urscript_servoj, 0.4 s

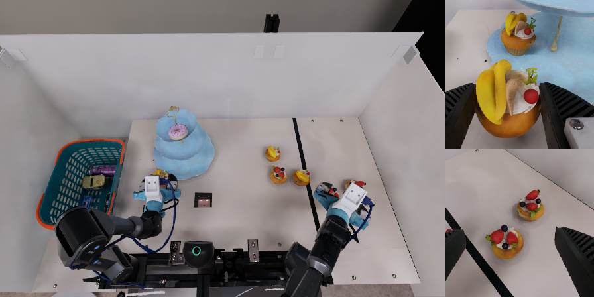R joints -40 34 -22 -3 28 5, 183 -438 164, 62 -53 -58, -65 -76 0, 93. L joints -48 91 -12 -57 -54 17, 307 197 63, 90 4 -44, 3 -100 -2, 61. Camera -93 -30 935, 52 -1 -85, -2 -100 1
servoj([-0.6920, 0.5960, -0.3860, -0.0543, 0.4856, 0.0810]) # right
rq_move(2) # right
servoj([-0.8339, 1.5796, -0.2149, -0.9964, -0.9472, 0.2968]) # left
rq_move(89) # left

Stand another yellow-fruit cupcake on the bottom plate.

rq_move(1) # right
servoj([-0.7152, 1.7668, -0.4117, -0.8410, -0.9217, 0.2507]) # left
rq_move(159) # left
